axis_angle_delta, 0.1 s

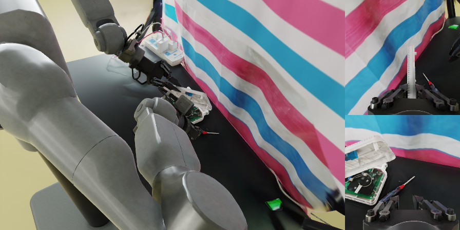R 404 -169 123, 58 23 -78, 27 -96 -9, 29. L 424 -25 179, 60 -55 -58, -79 -51 -33, 15. Camera 53 -607 867, 32 55 -77, 86 -51 0

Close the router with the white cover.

right position: -1.7 3.4 -0.5; rotation: -0.48 0.68 -0.56 7.3; gripper: 3.0
left position: -0.6 1.0 -1.5; rotation: 0.40 -0.81 -0.43 9.2; gripper: 0.0
